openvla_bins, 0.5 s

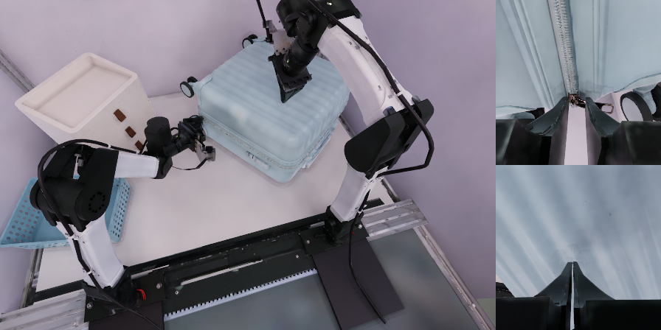R 101 -194 644, -22 17 96, 89 -37 27, 0. L -163 -150 795, 65 -49 57, -19 63 76, 13. Camera 720, 0 -53 -85

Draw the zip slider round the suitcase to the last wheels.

128 128 128 128 128 128 0 136 167 108 120 130 127 0
